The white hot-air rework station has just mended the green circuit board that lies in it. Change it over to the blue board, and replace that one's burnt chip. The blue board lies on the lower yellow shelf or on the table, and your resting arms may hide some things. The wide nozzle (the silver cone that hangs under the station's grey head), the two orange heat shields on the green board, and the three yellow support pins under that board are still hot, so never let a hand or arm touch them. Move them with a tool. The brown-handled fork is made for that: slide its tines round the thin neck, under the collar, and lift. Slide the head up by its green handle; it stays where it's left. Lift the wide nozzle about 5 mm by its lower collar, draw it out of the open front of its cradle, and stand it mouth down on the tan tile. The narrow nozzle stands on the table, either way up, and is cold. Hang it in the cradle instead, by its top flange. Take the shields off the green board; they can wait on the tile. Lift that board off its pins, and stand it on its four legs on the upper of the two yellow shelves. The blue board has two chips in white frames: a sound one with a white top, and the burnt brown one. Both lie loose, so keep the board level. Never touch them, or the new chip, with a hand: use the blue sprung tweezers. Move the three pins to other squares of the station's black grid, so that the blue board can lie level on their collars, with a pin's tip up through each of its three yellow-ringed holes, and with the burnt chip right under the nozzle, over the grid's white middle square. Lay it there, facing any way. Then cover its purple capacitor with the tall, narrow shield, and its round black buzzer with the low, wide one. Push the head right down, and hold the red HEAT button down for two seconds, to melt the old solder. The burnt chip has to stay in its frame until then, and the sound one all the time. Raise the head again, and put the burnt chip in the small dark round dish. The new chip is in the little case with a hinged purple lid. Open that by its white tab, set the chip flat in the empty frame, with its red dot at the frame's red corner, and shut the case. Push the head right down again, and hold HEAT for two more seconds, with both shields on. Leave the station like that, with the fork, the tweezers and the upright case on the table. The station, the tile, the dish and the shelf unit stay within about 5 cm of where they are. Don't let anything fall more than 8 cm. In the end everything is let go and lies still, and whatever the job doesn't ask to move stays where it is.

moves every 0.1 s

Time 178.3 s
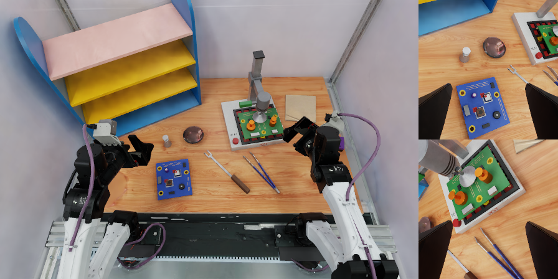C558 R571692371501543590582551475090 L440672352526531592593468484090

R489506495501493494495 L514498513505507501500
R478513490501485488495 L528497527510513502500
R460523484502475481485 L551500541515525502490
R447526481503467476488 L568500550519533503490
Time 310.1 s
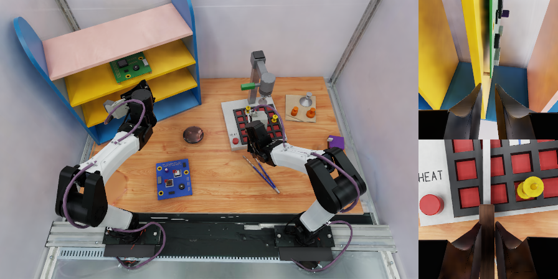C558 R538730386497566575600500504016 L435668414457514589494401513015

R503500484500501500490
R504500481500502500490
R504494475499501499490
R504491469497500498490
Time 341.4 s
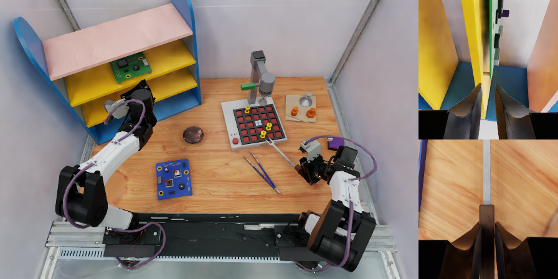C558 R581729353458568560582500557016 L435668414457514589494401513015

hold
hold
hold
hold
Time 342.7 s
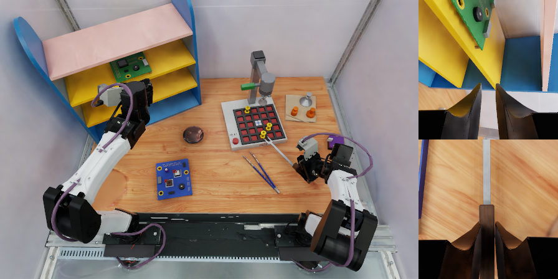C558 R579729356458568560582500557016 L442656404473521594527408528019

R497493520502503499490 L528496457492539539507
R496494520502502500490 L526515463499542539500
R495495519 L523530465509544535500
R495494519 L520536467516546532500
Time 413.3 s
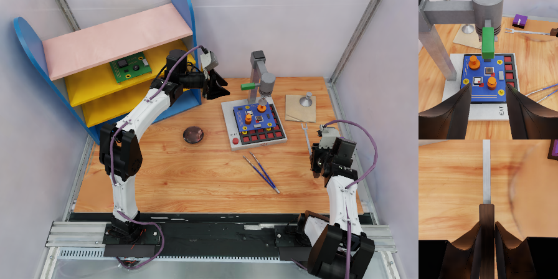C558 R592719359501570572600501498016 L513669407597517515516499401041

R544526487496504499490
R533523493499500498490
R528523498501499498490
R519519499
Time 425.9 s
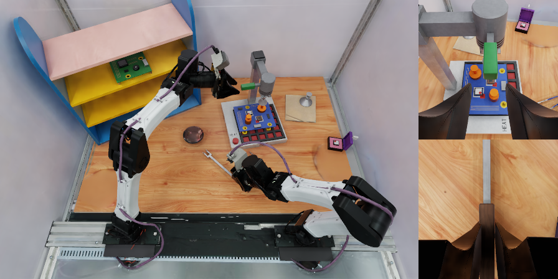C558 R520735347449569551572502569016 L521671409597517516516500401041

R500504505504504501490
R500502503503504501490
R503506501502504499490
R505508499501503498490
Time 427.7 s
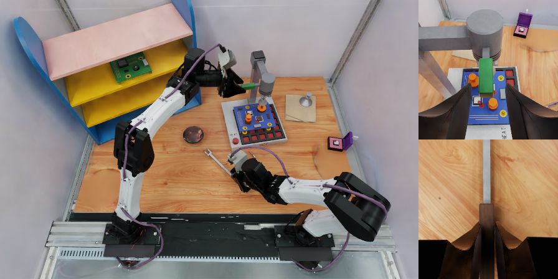C558 R519738349449566556574500567016 L528669409598516514514501401041

R501510499499500499490 L516515504496499502500
R500505500 L508510504497499501500
R500503500 L504505504499499500500
R500501500500500500523 L501503503499499500460
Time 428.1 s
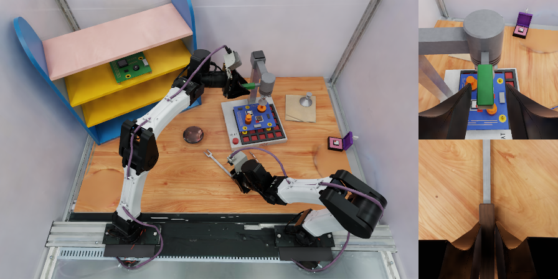C558 R519739348450566556574500567016 L531671409598517514514500401035

R500502500500500500523 L500503503499499500460
R501502499500500500521 L500503503499499500472
R502503499 L500504500499500500483
R503487497498500498500 L499508499501500499483
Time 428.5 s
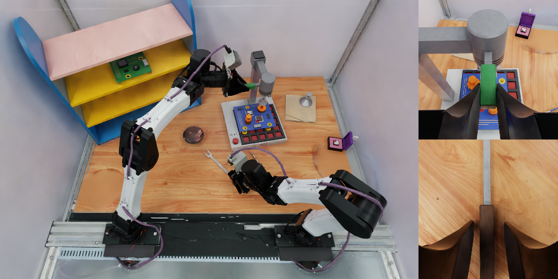C558 R519739349449565556574500567038 L531671410597517516516500401018

R503470497498499498500 L498512497503500498483
R510455500500499499500 L500537499502500499490
R513443505503498503500 L501558501500500500490
R538461505504501503500 L500559501499500501490
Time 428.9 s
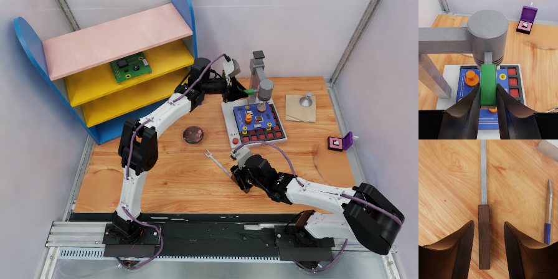C558 R521727350448562559576501565038 L531681410597516516516500401018

R561484501502502501500 L500557500
R566495502503504501500 L499551499498500502490
R561501501504503501500 L499548498497500503490
R541513502503502500500 L499543498497500503490
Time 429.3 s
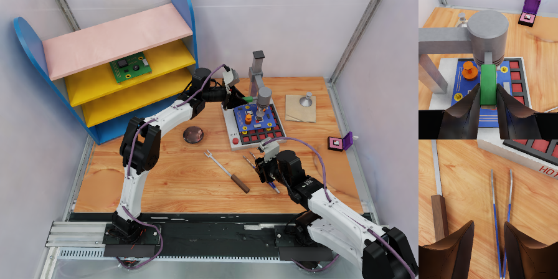C558 R542721355455554571585500553038 L531690410597516516516500401018

R527525504501501500500 L499541498497500503490
R512533497497498499500 L498542498497500503490
R502530494496495499500 L498543498496500503490
R497513497499494500500 L498542497496500503490
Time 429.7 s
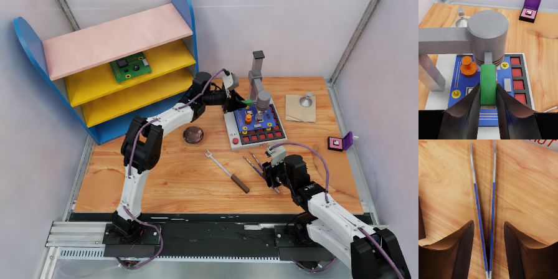C558 R549733353459559569586502550038 L531695410597516516516500401018

R495501500502495500500 L498541497495500504490
R495494503504495501500 L499529499497500503490
R496495502503496501500 L500520501499500502490
R497496501503496500500 L500520501
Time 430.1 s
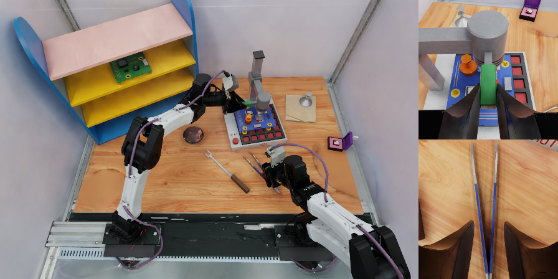C558 R548732354458558570586502551038 L531696410598515516516500401018

R497498499502496500500 L500520501
R497498499501496500500 L500520501
R498499499 L500520501
L500520501
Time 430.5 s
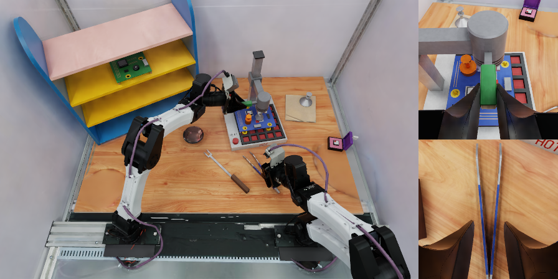C558 R547732354455557569584501554038 L531696410598515515516500401018

L500520500
L500520501
L500520501
L500520501
L500520500
L500520500
L500520501
L500520500
L500520500
L500520500
R500502502501501500500 L500520500
R500504503502500501500 L500520500
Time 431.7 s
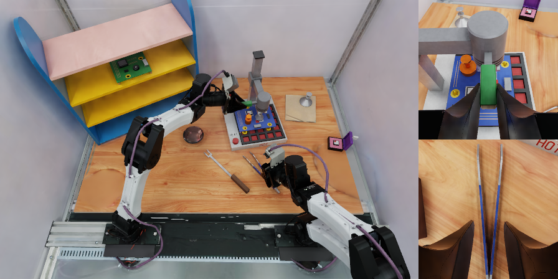C558 R547732354455557568584501555038 L531696410598515515516500401018

R501507502501501500500 L500520500
R502512499499501500500 L500520500
R500509498 L500520500
R500506499 L500520500
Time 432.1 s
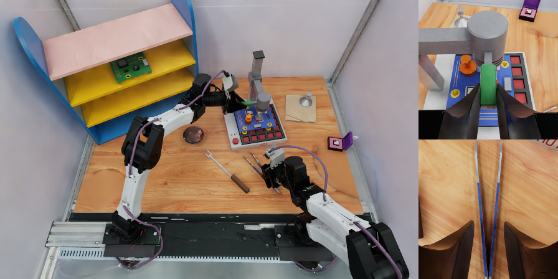C558 R548734354455557569584501554038 L531696410598515515516500401018

R500503500 L500520500
R500503500 L500520500
R500504500 L500520500
R500504499 L500520500
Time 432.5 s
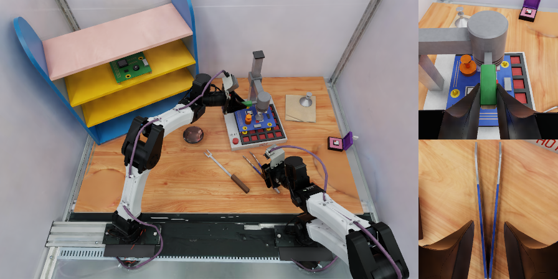C558 R548734354455557569584501554038 L531696410598515515516500401018

R500504499 L500520500
L500520500
L500520500
L500520500
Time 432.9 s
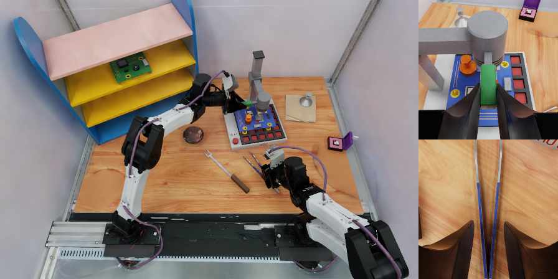C558 R548735354455557569584501554038 L531696410598515515516500401018

L500520500
L500520500
L500520500
R502503504502502500500 L500520500498501502525
R503505508504504500500 L500520499497501502525
R504512505502503499500 L484516496497501504523
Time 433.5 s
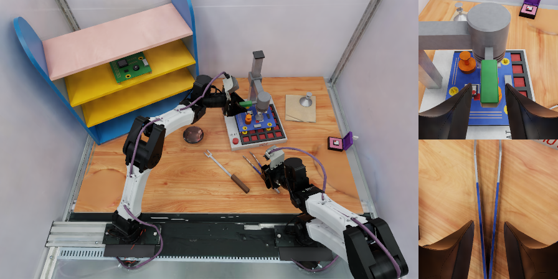C558 R548736354455556570584501554038 L531701411597517515515498401041

R503513502500502499500 L467501491498501504500
R501507501 L454490485499500508500
R499500502502500501500 L447480482500500510500
R499499500501500501479 L452482473501499519490
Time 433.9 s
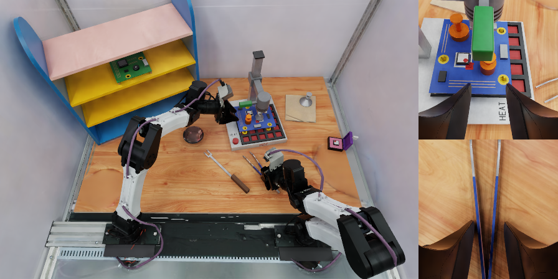C558 R548740354456557569585501553035 L521708407595528515517494402041

R500499501500500501479 L461497460500501527490
R500499500500500500484 L470511452497500536483
L474521450494499541489
L484528455491499543484
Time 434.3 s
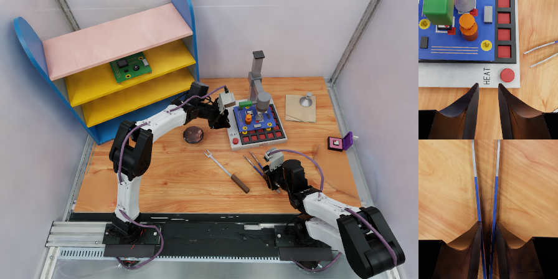C558 R548740354456557569585500553019 L515712396582555513517497402022

L490525465491498541490
R500491506502501501500 L496517479493498534489
R499483511505502501500 L496520485492498531494
R500479506502501500500 L497519489494498526488
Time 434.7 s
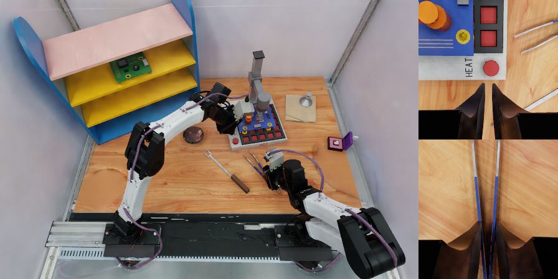C558 R548739354456557570585500553019 L520717391562578509517498402006

R502477500499501499500 L500510494497499522492
R499468500499500500500 L502511496499500515500
R495462501501498500500 L504515498500500511500
R494466503502498500500 L499515497500500506500
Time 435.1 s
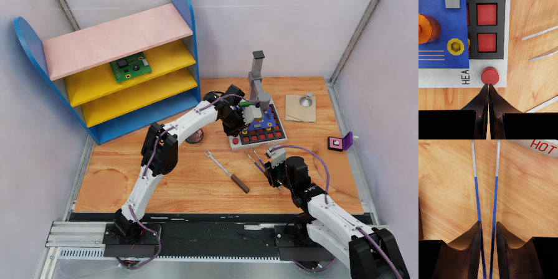C558 R548731355456555571585500553019 L523724390551586508517499401000

R495471505503499501500 L498509499500500503500
R497491500499499500500 L498498500
R499506496496499499500 L498493501
R499505498496499499500 L498493500
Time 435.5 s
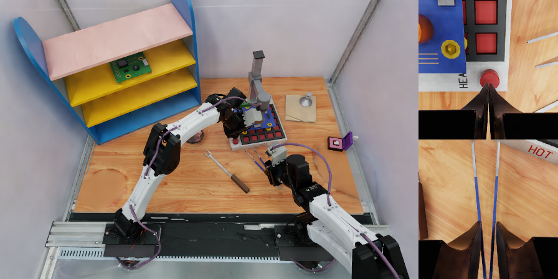C558 R548729354456555571585500553019 L523727390549587508517499401000

R499503499 L497493499
L497493499
R499498501 L497493499
R498496502 L497493499
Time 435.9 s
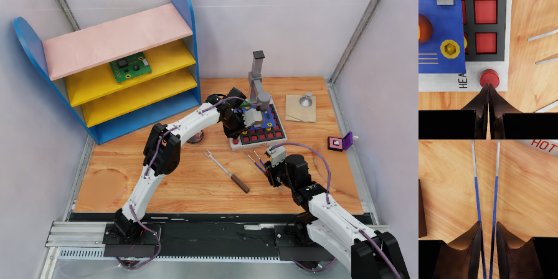C558 R548730354456558569585501553019 L523727390549587507516499401000

R498496502 L498493500
R498496502 L498492500
R498496502 L499491500
R498496502 L499492500
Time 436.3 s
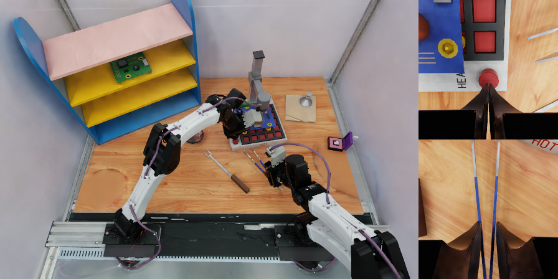C558 R548731353456558569585501553019 L523727390549587507516499401000

R498495502 L500491500
R498495503 L500491500
R498495502 L500493500
R499497501 L500496500
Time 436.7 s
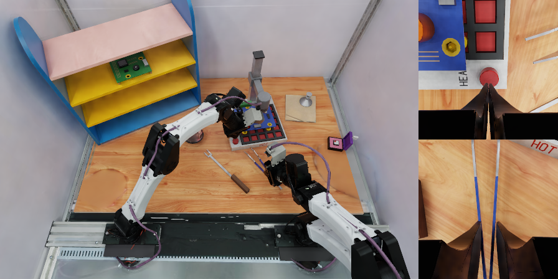C558 R548730354456558569585501553019 L523725390550586508516500401000

hold
L500502499
L500502499
L499502499
L499502500
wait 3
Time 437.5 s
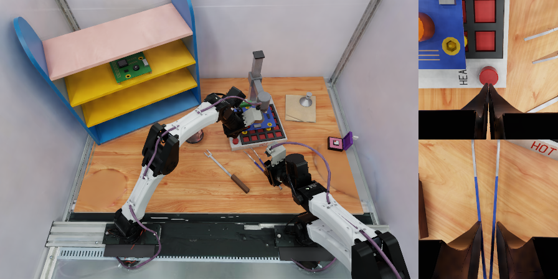C558 R548729354456557569585501553019 L523725390549587508516500401000

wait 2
L503506501501500499500
L504510502
L504514502
L504515504
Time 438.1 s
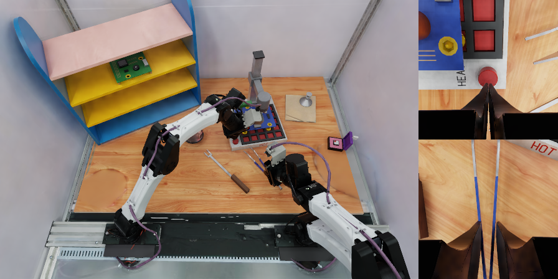C558 R548729354456557569585501553019 L523727390549587508516500401000

L504516504
L503518504
L502518502
L502516502501500500500
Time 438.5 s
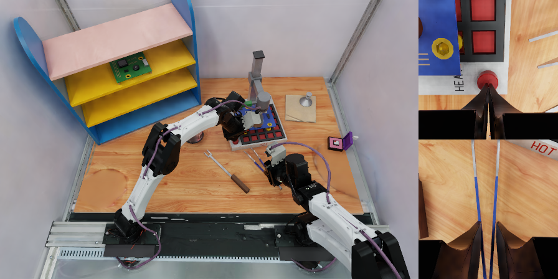C558 R548729354456557569585501553019 L523731390549587508516500401000

L502511502
L502509502
L502509502
L502509502
L501509502
L502509502
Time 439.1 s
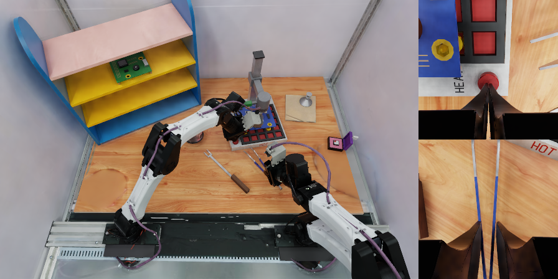C558 R548729354456557569585501553019 L523731390550586508516500401000

L501509501
L501509501
L500509500
L499508500
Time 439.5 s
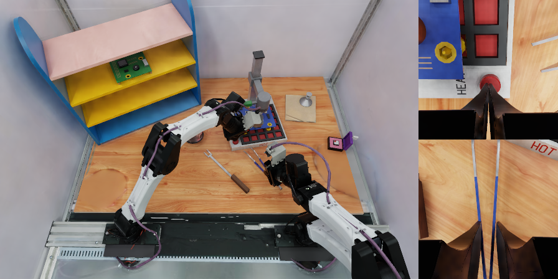C558 R548729354456557569585501553019 L523731390551586509516501401000

L499508499
L498508498
L499508498
L499508498
L499508498
L499508498
L499510498
L499513498
L499513498
L499513498
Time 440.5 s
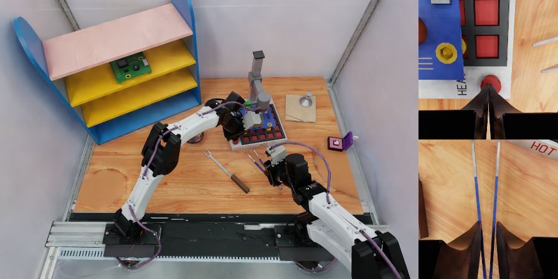C558 R548729354456557569585501553019 L524731391551585510516502401000

L499512498
L498513497
L498513497
L498513497
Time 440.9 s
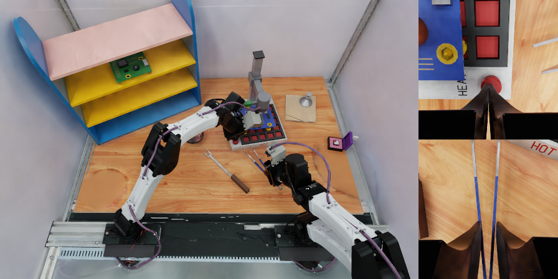C558 R548729354456557569585501553019 L524731391551585510516502401000

L498513497497500502500
L498513497497500502500
L498513497497500502500
L498513497497500502500
L498513497498500502500
L497513498498500502500
L497513498498500502500
L498513497497500502500
L498513497497500502500
L497513498497500502500
L497513498498500502500
L497513498498500502500
L497513498498500502500
L497513497498500502500
L497513498497500502500
L497513497497500502500
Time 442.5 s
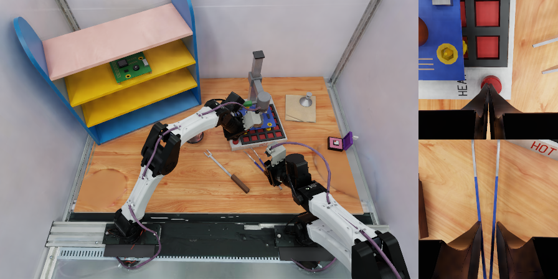C558 R548729354456557569585501553019 L524731391552585510516502401000

L497488496498500501500
L497464496
L496448500500500496500
L495434504501500492500
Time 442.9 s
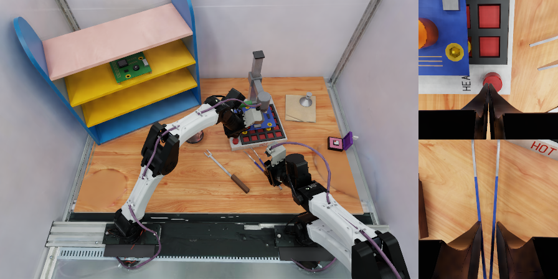C558 R548729354456557569585501553019 L524726391552585511516502401000

L492443504502501486514
L491441503503502480508
L489433506506503472510
L491427509508504467500
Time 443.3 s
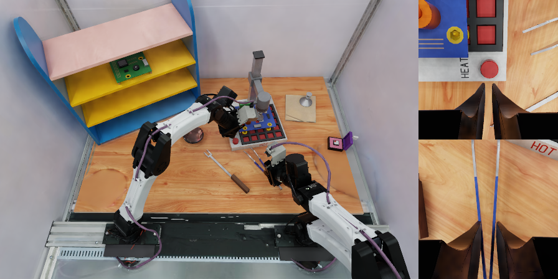C558 R548729354456557569585501553019 L519721390559580509517499401009

L492419514510505458513
L492413516511506452511
L491411524512506450519
L493406533512505449512
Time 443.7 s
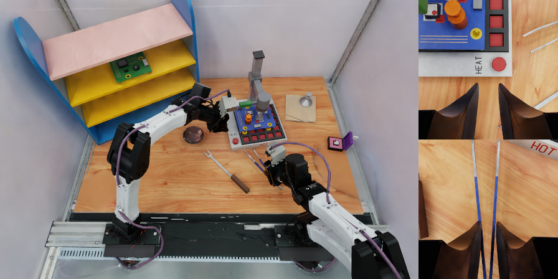C558 R548729354456557569585501553019 L512709395583554514517499402028

L502422539510504455518
L507442538507503461511
L523454529507504472508
L535468523506504480500
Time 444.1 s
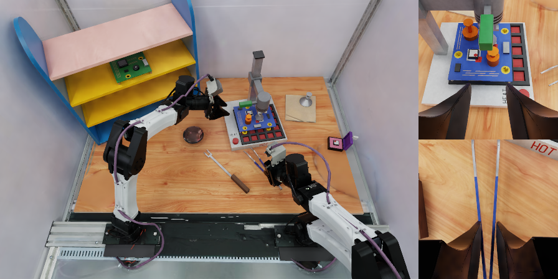C558 R548729354456557569585501553019 L513698406595526519519501402042

L532481511502504489500
L526481504502504493500
L517475499502503495500
L509474501503502495500
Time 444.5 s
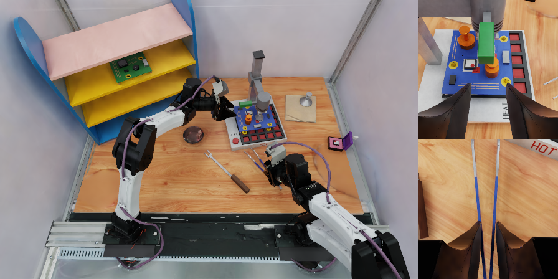C558 R548729354456557569585501553019 L520702408596521516517498401042

L505474504503501495500
L503475505503501496500
L503476505502501496500
L503477504502501496500
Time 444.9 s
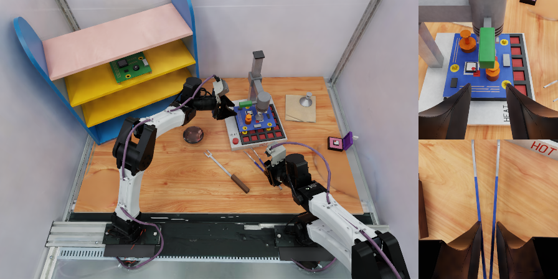C558 R548729354456557569585501553019 L521701408597520517517499401042

L503480503501501497500
L502487500
L500493498
L500498498
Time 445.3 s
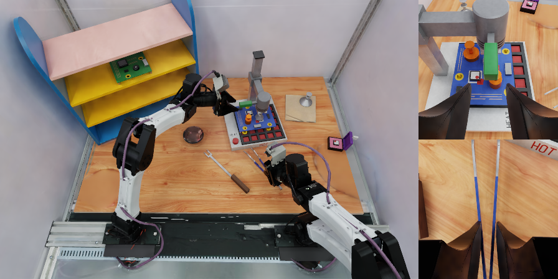C558 R548729354456557569585501553019 L522696409597517516517500401042

L499500497
L500500498
hold
hold
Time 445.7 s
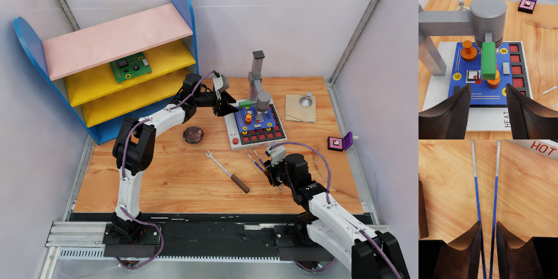C558 R548729354456557569585501553019 L522696409597517516516499401042

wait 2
L499498500
L500498501
L500498500
L508499501
L515500503
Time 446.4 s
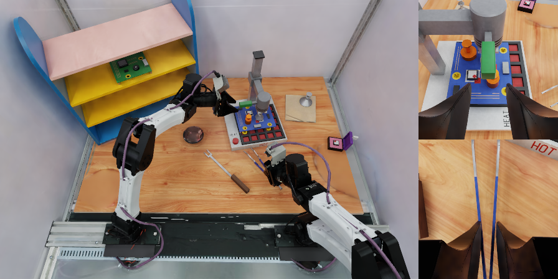C558 R548729354456557569585501553019 L522695409597517515516499401042

L520501504
L524508505
L522517504498498501500
L518520505497498502500
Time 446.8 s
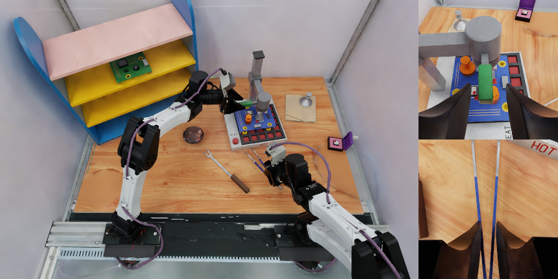C558 R548730354456557569585501553019 L529693409598515513513502401042

L510517505497497502460
L505512506498497501460
L501510505498497501471
L502510501498499501483
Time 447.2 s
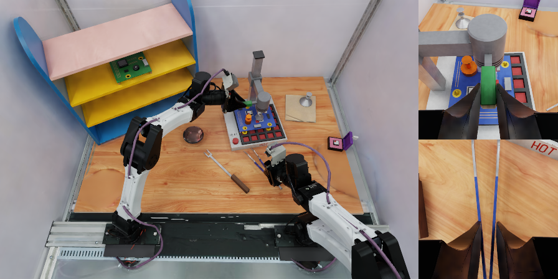C558 R548730354456557569585501553019 L530694410598516515515501401018

L500492498498499501483
L498474495498499501483
L497459494497499501490
L497446493
L497435492
